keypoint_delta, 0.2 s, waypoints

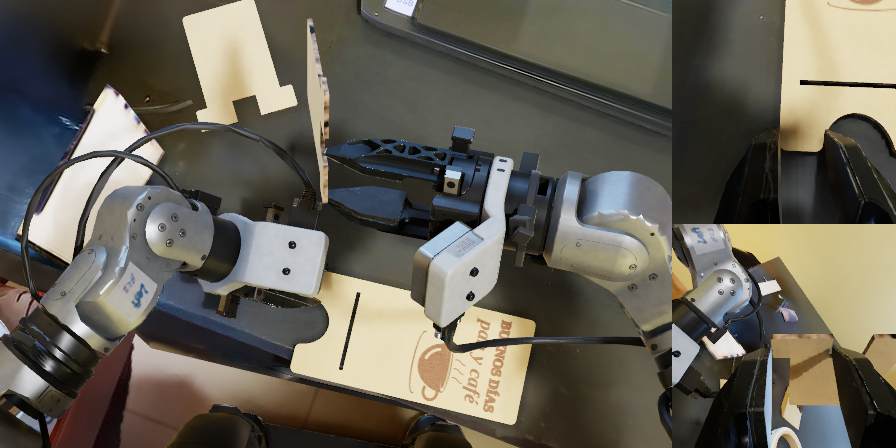R 4 656 130, -96 15 22, 2 -78 62, 32. L -19 869 84, 68 71 -16, -21 -2 -98, 24. Camera 881, 0 99 15, 100 0 0

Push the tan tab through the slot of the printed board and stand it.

R500502496501474522501524482 L477469512518493545506488499
